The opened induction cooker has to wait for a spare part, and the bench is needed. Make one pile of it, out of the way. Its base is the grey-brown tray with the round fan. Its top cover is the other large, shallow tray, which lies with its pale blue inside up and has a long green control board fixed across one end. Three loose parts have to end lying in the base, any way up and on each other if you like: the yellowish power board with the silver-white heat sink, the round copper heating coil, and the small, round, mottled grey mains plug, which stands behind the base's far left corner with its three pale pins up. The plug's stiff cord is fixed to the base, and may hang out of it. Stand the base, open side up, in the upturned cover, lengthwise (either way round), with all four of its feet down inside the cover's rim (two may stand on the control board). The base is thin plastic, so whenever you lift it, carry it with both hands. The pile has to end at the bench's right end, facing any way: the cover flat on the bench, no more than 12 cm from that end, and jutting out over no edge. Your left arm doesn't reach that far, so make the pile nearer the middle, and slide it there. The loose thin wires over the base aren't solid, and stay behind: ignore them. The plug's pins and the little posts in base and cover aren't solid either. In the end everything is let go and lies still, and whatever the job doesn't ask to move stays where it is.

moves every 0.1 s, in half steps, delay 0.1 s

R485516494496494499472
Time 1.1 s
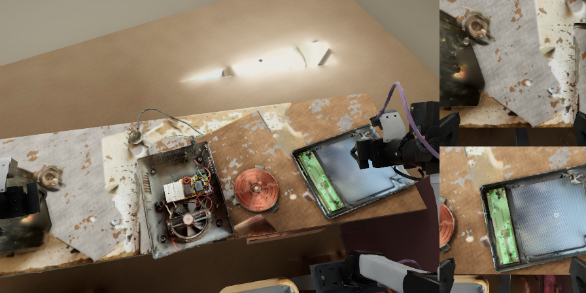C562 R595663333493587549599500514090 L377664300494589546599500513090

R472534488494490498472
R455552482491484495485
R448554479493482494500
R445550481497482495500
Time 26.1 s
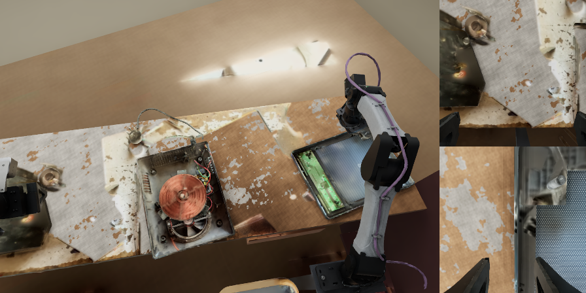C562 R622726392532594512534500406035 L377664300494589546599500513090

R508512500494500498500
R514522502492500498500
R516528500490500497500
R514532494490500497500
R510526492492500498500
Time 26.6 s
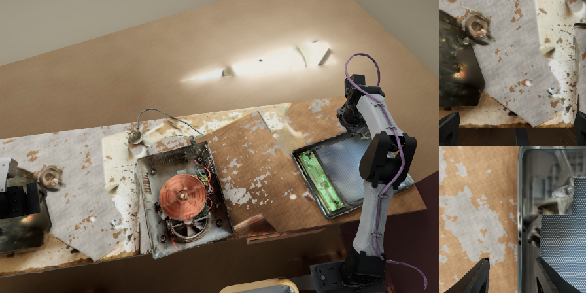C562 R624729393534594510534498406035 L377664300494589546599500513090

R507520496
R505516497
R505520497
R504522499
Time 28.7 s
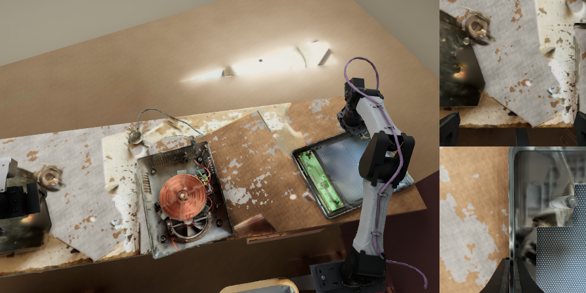C562 R626733393535593508534495406003 L377664300494589546599500513090

R491504502503498503498 L511514520502500501485
R481500503505494504498 L516524533502500501492
R472496505507492506498 L519532543502500501500
R455496506507486506498 L520534549504500501500
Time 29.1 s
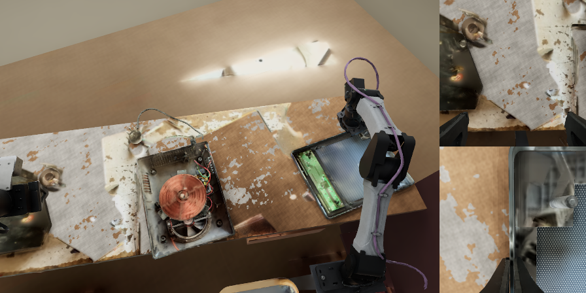C562 R626733393535593509534497406003 L380667303495589546599500511076

R443498505505482505498 L519534553
R420496505502472507498 L519534553506498502500
R395496504500464506498 L518532555508496502500
R375496503498456508498 L520532555508496502500
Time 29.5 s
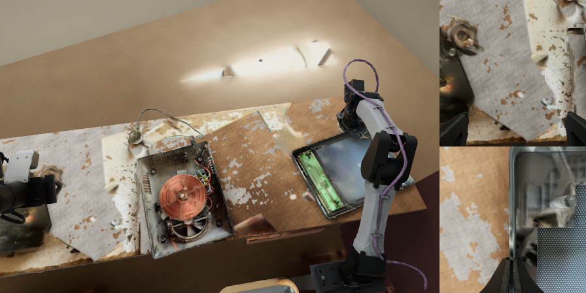C562 R624733393536592514536500407003 L384672310495588547600500509076

R365496500496454507498 L520532555508496502500
R366496497495454509498 L520532557508496502500
R372494490495456511498 L518534555506496502500
R376494485493456511498 L518534555506496502500
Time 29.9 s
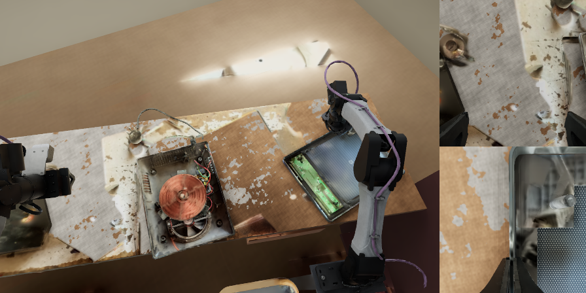C562 R611733395536591520550500413003 L387677317495587549600500509076

R374494482492456512498 L520534555508498502500
R373494480491454512498 L520534555508498502500
R372494475491454512498 L522534556508498502500
R371494471491454512498 L522532556508498502500
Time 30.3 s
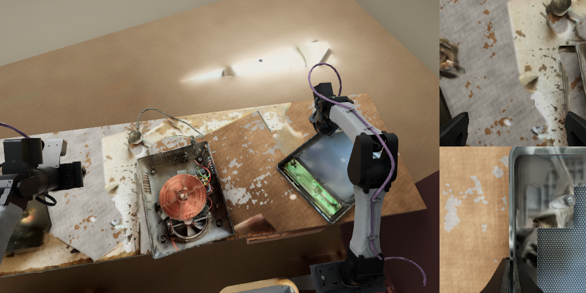C562 R599733395533591526562500421003 L391682324495586550600501508076

R370494467489454511498 L523534554506498502500
R369494464489454511498 L521534553506498502500
R371494463489454511498 L521534553506498502500
R375494457487454511498 L523534554508498502500
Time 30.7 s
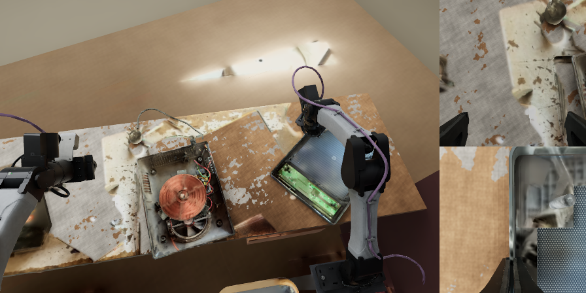C562 R583733394528591531575500434003 L395688333496585552600501507076

R377494456487456511498 L523534554508498502500
R380494455487456509498 L523534552508498502500
R381494451487456509498 L523536552506498502500
R381494449487456509498 L523534552508498502500
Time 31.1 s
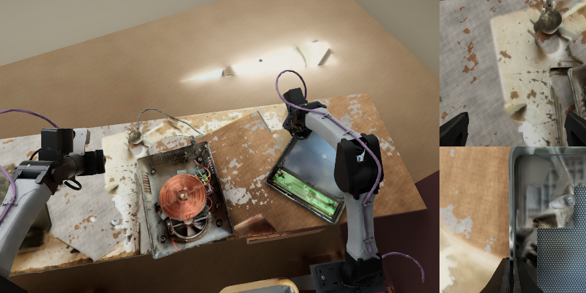C562 R572733393524591534583499444003 L399692339496584554600501506076

R384492446485456508498 L525532554508498502500
R385492444486456506498 L524526556510498501500
R385492442486456506498 L523524558510498501500
R389492443488458507498 L524518563510498501500
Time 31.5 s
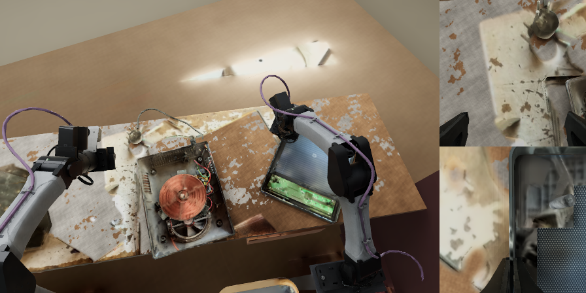C562 R558733390518591537590499457003 L403700345496584554600502506076

R392492441488458505498 L526514565512498501500
R394492442488460505498 L526514565512498501500
R394492440489460503498 L526518563512498501500
R394492440489460503498 L524520563512498501500
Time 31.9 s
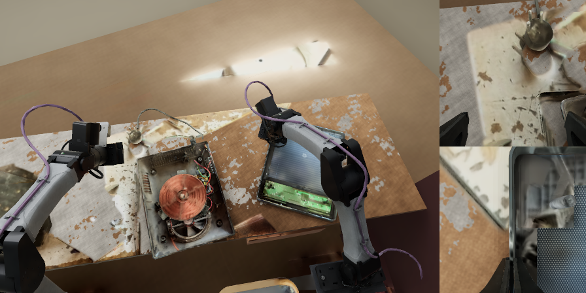C562 R544733384511592538596499473003 L407705353496583556600502505076

R397492443489460503498 L525522561512498501500
R399492443489462501498 L523522560510498503500
R401490446491462502498 L521524560510498503500
R401492444491464502498 L519526559510498501500
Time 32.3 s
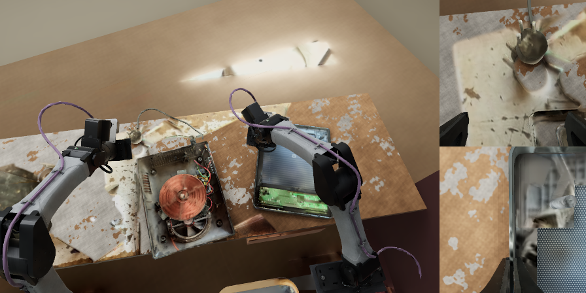C562 R533733379506592538599499485003 L410710360496582557600502504076

R402492442491464502498 L516530556508498500500
R404492443492464500498 L516534556506498500500
R406492441492466500498 L516534556506498502500
R430492452494472500498 L514522541506498502500
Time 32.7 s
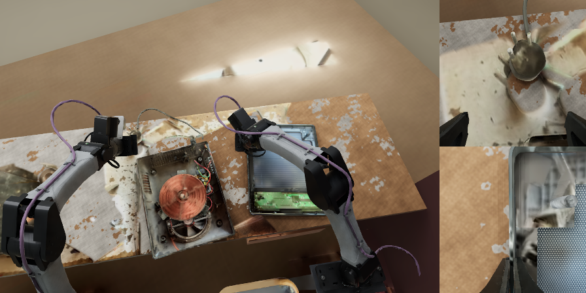C562 R521733374501593538600499499003 L412717367496581558600502504076

R437492452494474500498 L513522537506498502500
R442492455494478500498 L511520536506498502500
R447492459494478500498 L508518538506498500500
R443492458494478500498 L509520534
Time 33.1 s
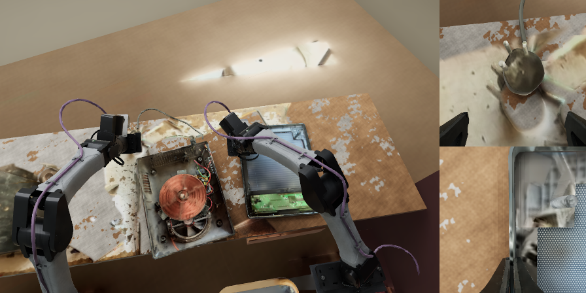C562 R513733370498593537600499507003 L413722372496581559600502504076

R445492458494478500498 L509518527
R448492461496480501498 L509514527
R456492463496484501498 L508510523
R460492466496484501498 L508506517
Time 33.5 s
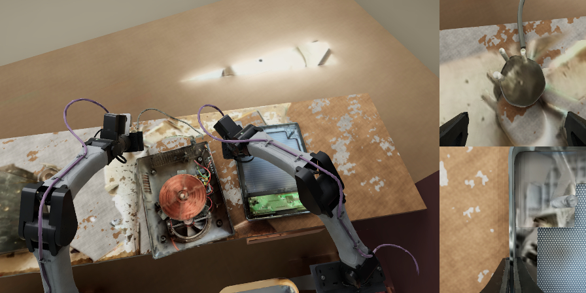C562 R509733367496593537599499512003 L414724374496581559600502504076

R460492466496484501498 L506502514
R458492466496484501498 L507500512
R461492467496486501498 L507502512
R461490467496486501498 L507502512
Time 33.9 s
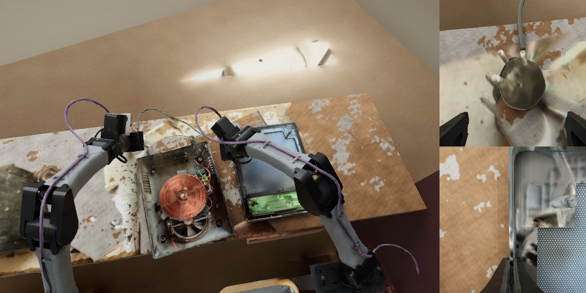C562 R507733366495593536599499514003 L414724375496581559600502505076

R461492467496486501498 L506502510
R465492470496486501498 L503502505
R469492471496488501498
R470492473496488501498
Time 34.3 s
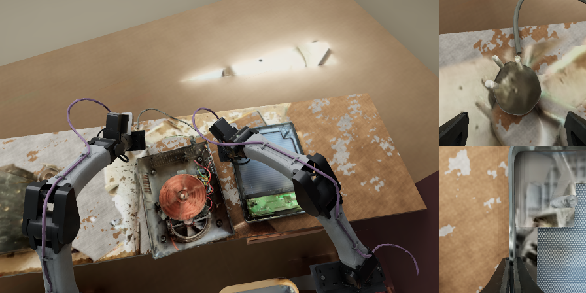C562 R506733366495593536599499516003 L415725376496580560600502505076

R472492474496490501498
R472492474496490501498
R474492474496490501498
R478492475496490501498
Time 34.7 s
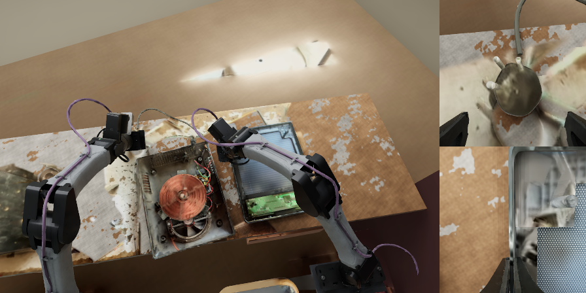C562 R504733365494593536598499518003 L415725376495580560600502505076

R484492481498494501498
R494492490
R504492499
R505492504
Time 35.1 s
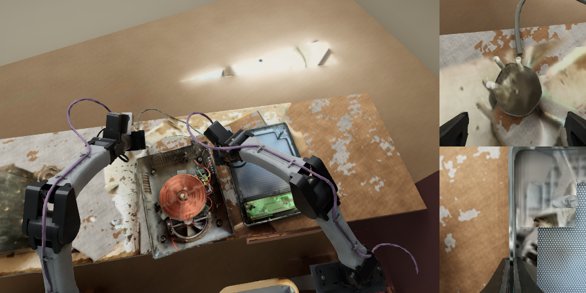C562 R502733362493594534598500521003 L415725376495580560600502505076

R505492504
R503492503500502500524
R503492505500502500524
R503492505501502502517
R497490512505502504500
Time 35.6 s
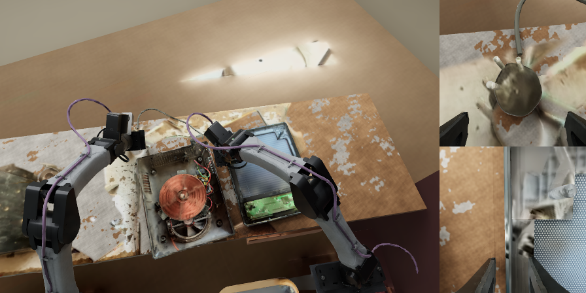C562 R503733360495595532598498522025 L415725376495580560600502505076

R496492514505502504500
R496492514505502504500
R499470504505502505500
R501448496505502505500
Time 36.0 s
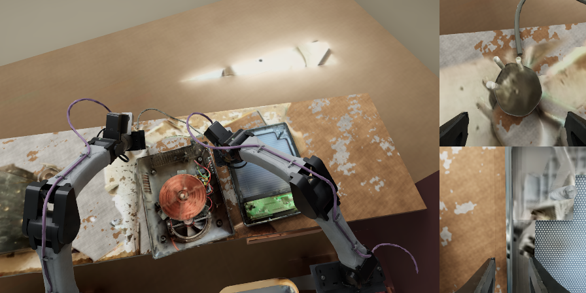C562 R502733361494594532598499522025 L415725376495580560600502505076

R505426481502500517500
R507410467496500528500
R507424444494498536509
R500444434492498543509
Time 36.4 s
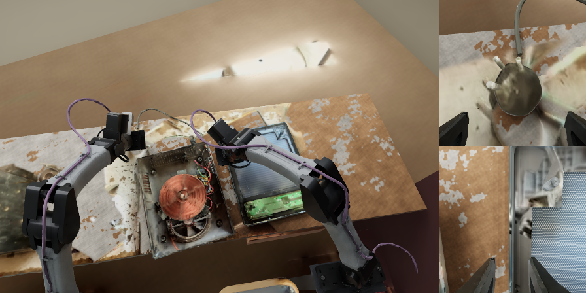C562 R503722356485593532597508523029 L415725376495580560600502505076

R498474423492498543505
R491490421492500543500
R484490423494500546500
R479486424495500548500
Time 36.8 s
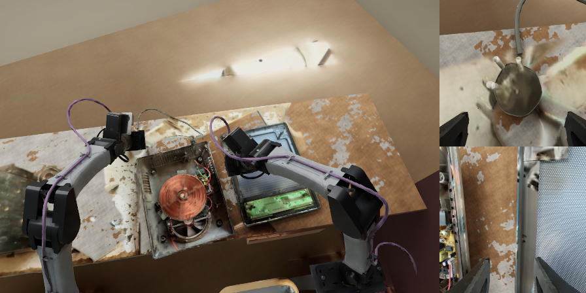C562 R508720342470591527594525523034 L415725376495580560600502505076

R476478421497498549500 L500514515
R474476427497498549500 L501528527
R472476449498500539500 L501530525
R474478460499500535500 L499530518
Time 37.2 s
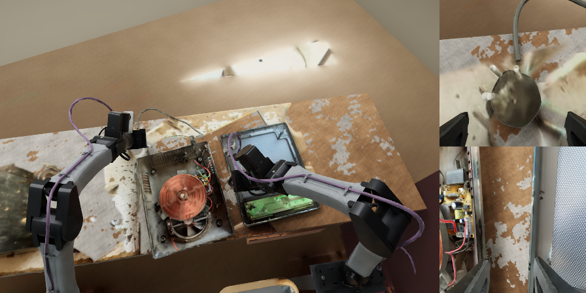C562 R508719330455586524589540523034 L415727379495580560600502505076

R477482465498500531500 L498520516
R486488461497500526500 L496512522
R487488463498500524500 L497510520
R487488474499500520500 L496510514
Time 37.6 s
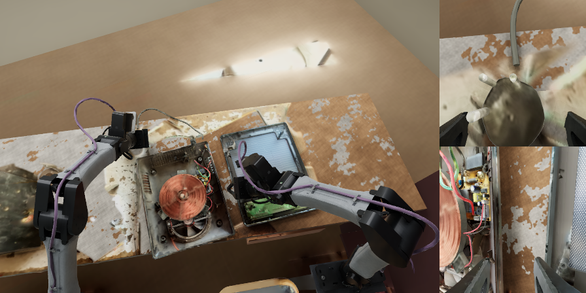C562 R507718325445580523583551522034 L415731381495580559600502505076

R485492477499500520500 L497510510
R484496483499498520500 L497510512
R484500481497498518500 L496510514
R484500481497498518500 L498510514
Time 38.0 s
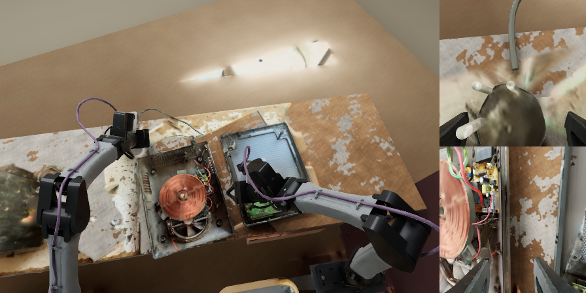C562 R506718322440576523580556522034 L416733383495580559600502505076

R482498481497498520500 L497510512
R486498484498498516500 L497506510
R489494489499498512500 L496502507502502501460
R489490493501500511500 L496500505502502501460
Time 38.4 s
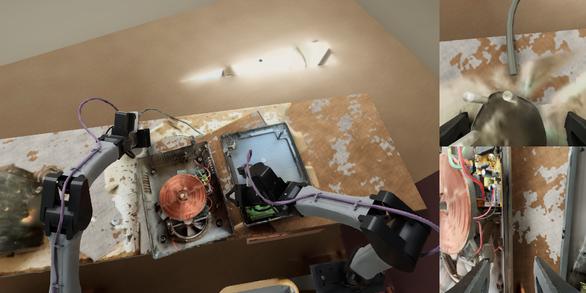C562 R505719320436574521577561521034 L416735384495580559600502505067

R491492494500500508500 L496498505502502501460
R494494492500500506500 L496498505502500501460
R495496495 L496498505502500501460
R497496495 L497498503502500501460
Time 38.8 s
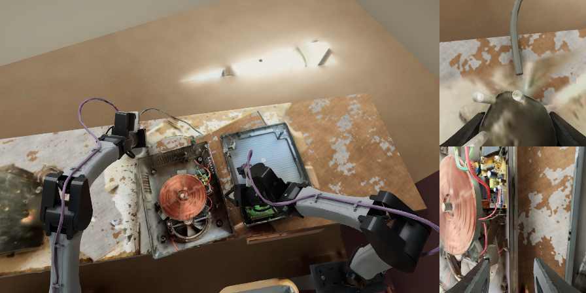C562 R504718319434572522575563521034 L416735384495580559600502505048

R497498497 L495498503
R499498498 L495498503
L496498501
hold
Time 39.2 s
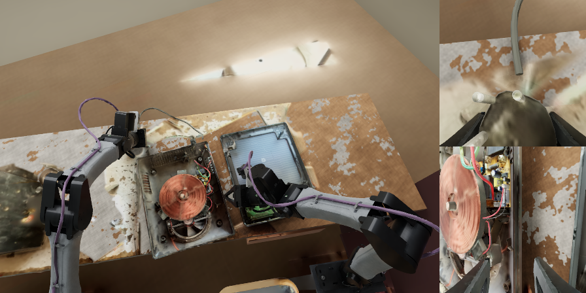C562 R504717319433571522574564521034 L415735384495580560600503505048

hold
hold
hold
hold
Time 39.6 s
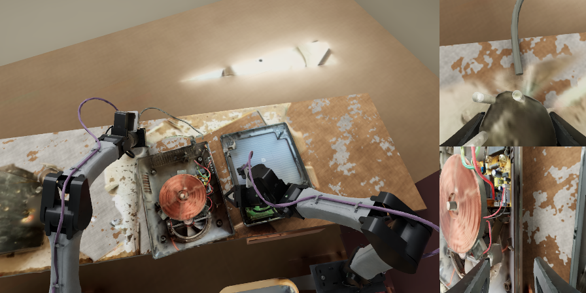C562 R504717319433571522574564521034 L415735385495580560600503505048

hold
R491514502 L502482492500492500490
R482528505 L505462489498482499490
R473538509 L509440482498472499490
R468550512 L510414480500464500490
R467544516 L518396474504460501490
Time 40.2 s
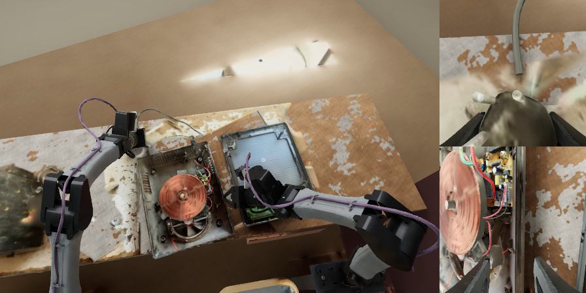C562 R502722318433571520574564521034 L416734383490582557599503513048

R461530522 L521380470506454502490
R462516525 L523380461508450500490
R466514526 L526390451508448500490
R478512521504502501466 L528416435506448502490
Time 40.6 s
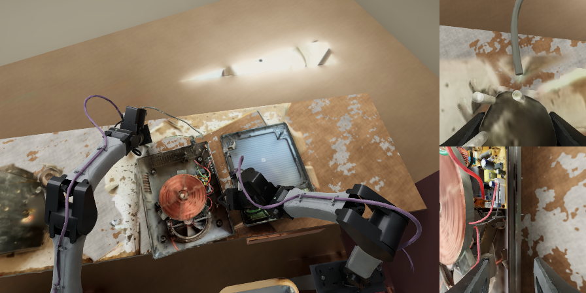C562 R497725319432571519574564522034 L421724378478581554595504532048

R485510517502502501466 L530434427504450501490
R490508514502502501486 L531446424505452504490
R488502515501502502494 L531448424505452504490
R488504515501502502494 L531446424508454502490
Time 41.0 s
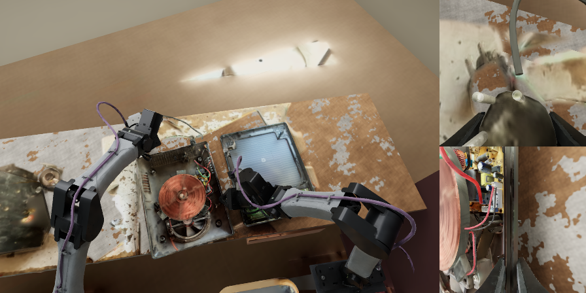C562 R497727319433572520574563522008 L428722370468581549587505549048

R488502515501502502494 L533446424508454502490
R488502515 L533448424508454502490
R491502512 L534448422507454504490
R495502509 L530468421505454505490
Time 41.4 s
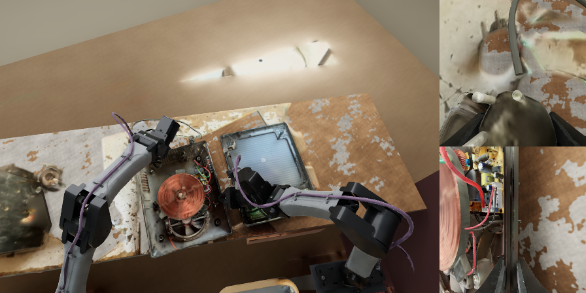C562 R496727320433571520574564522008 L435719360459580543576503565048

R498502508 L527494416498454508490
R498502508 L517524424494454509490
R496502505 L507544429491458512490
R496502505 L497548437491462512490
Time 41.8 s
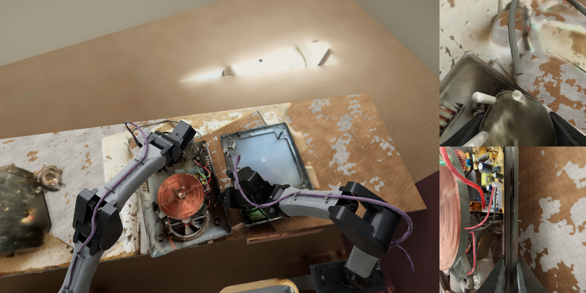C562 R496727320433571520574564522008 L443718354454580538561498579048

R496502505 L492542446492466512490
R498502506 L491528458495474511490
R498502506 L489534456489482511490
R498502506 L487540455484490512490
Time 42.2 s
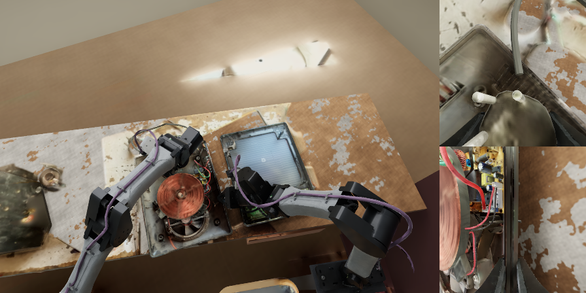C562 R496727320433571520574564522007 L445723352448579534548494587048

R498502506 L488546453480494511490
R498502506 L488546453476496510519
R498502506 L488546453476498512519
R498502506 L488544453475498510517
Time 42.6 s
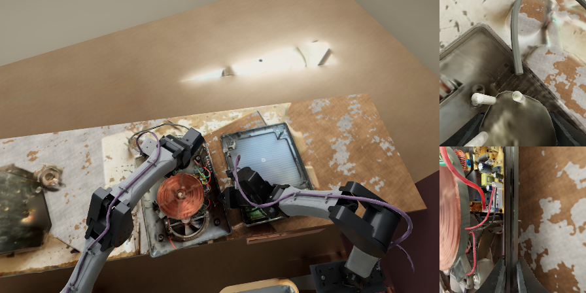C562 R496727320433571520574564522007 L445725351447578533546493589065

R498502506 L485532456478498513500
R498502506 L486516461482498512500
R498502506 L487510463484500512500
R498502506 L500488463485500510500
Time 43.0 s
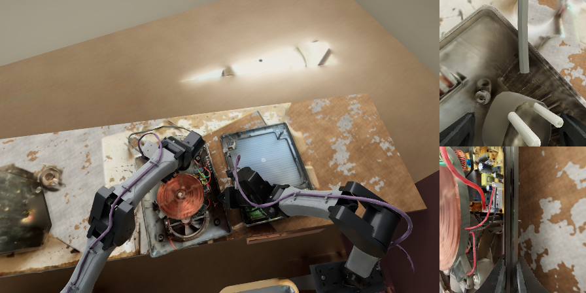C562 R496727320433571520574564522007 L444728349446579529545497589065

R498502506 L514464462488502507500
R498502506 L525442468495514496500
R498502506 L531424471500524484500
R498502506 L519422468505534474468
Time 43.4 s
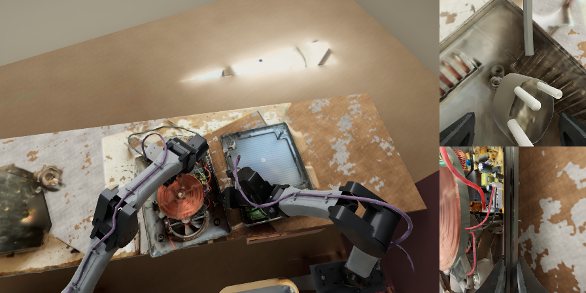C562 R496727320433571520574564522007 L447727343445580526549505587065

R498502506 L517408482512540462468
R498502506 L504420485520544458483
R498502506 L497438489521546454500
R498502506 L483460485520546456500
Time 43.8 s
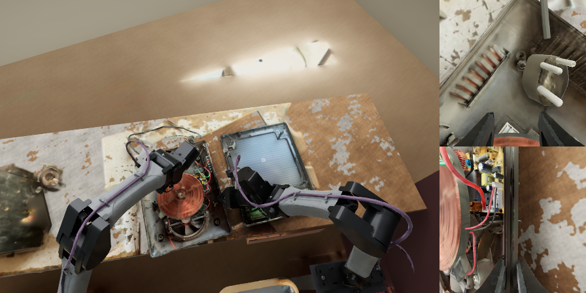C562 R496727320433571520574564522007 L445719334461586533562498578034

R498502506 L480466490521546454500
R498502506 L482462491523548452500
R498502506 L486458490525550453500
R498502506 L487454488527552454500
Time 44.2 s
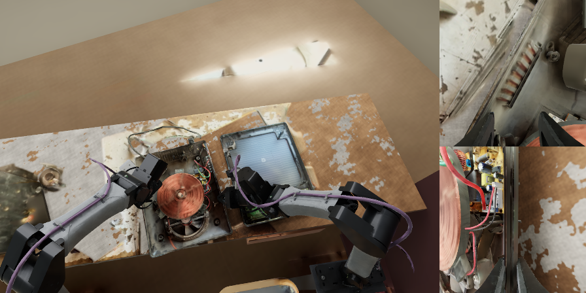C562 R496727320433571520574564522007 L436719325484591539573484566034

R498502506 L487454486529554454500
R498502506 L488456484529554456500
R498502506 L491456487528550460500
R498502506 L503456497525544468500
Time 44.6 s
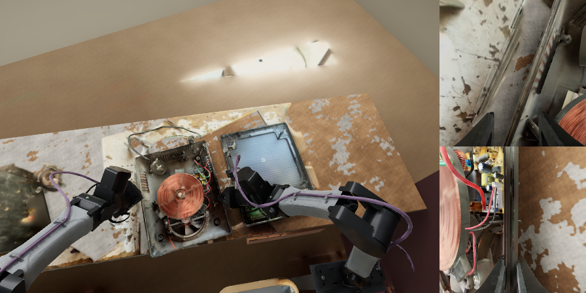C562 R496727320433571520574564522007 L427718317514589544579463550034

R498502506 L512466501525544468500
R498502506 L515476504525544468500
R498504506 L514482504524540471500
R498502506 L515480512525532476500
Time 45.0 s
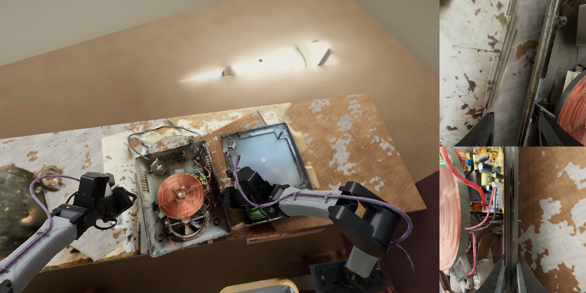C562 R496727320432571520574564522007 L425720314530585543579453538034

R498502506 L523474521526528480500
R498502506 L522478525524524482500
R499502504 L518486524521520485500
L515492523518518486500
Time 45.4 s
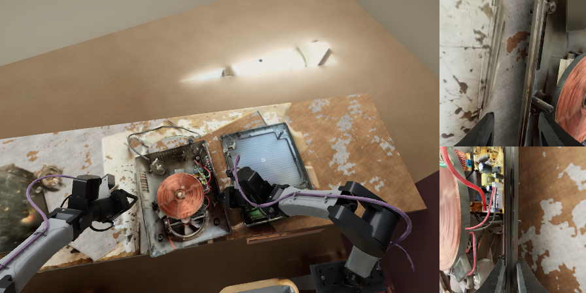C562 R495727321432571520574564522007 L426721314543580542578444528034

L513490520518516488500
R501502502 L511482520517514490500
R501502502 L509476519519510493500
R501502502 L507474519516508494500
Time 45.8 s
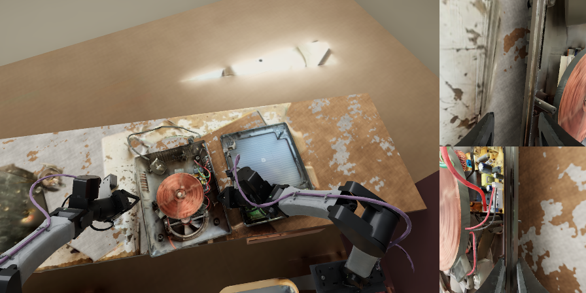C562 R495727321432571520574564522008 L427723314547578541577441524034

R501502502 L505476518516506496500
L504478516514506495500
L502480515513504497500
L501484511509502496500
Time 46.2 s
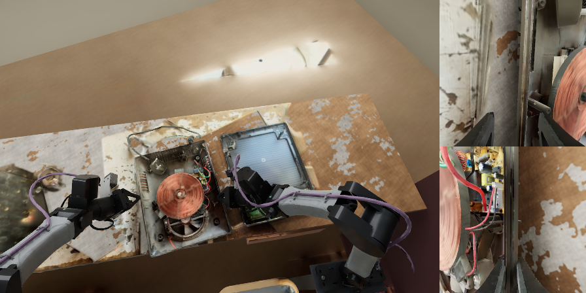C562 R495727321432571520574564522008 L428722316550576543577439520034

L502488507507502498500
L501490502
L500494500
L500496500
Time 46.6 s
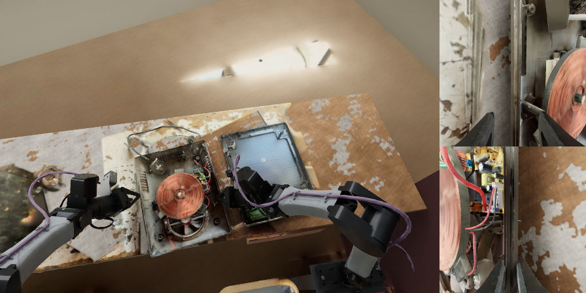C562 R495727321432571520574564522008 L428721317551574544576437517034

hold
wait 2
L499508512
L499516525
L504526532
